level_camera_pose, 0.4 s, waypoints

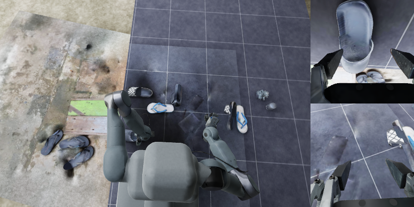R 481 1338 314, 34 73 59, 91 -10 -40, 67. L -144 1435 141, -28 96 -2, 5 -1 -100, 87. Camera 1541, 1 95 30, 100 -1 0
R620835328534573559591490460067 L464859285472596498505499400087

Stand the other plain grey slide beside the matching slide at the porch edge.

R587848336517562577597477497067 L448843273472596497505498400087
